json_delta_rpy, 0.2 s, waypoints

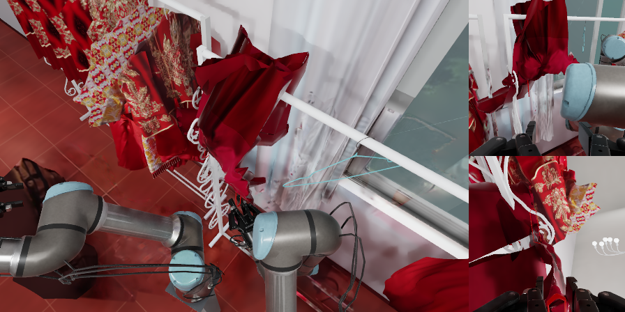R 276 216 1375, 51 81 29, -85 42 32, 30. L -91 705 1598, 70 -60 -38, -65 -76 0, 54. Camera -127 -2 2360, 48 26 -83, 48 -88 0

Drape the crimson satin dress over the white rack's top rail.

{"right": {"position": {"x": 1.5, "y": -0.8, "z": -1.0}, "rotation": {"roll": 0.0, "pitch": 0.2, "yaw": -0.2}, "grip": 0.00}, "left": {"position": {"x": 0.0, "y": -0.1, "z": 0.1}, "rotation": {"roll": -0.1, "pitch": -0.1, "yaw": 0.0}}}
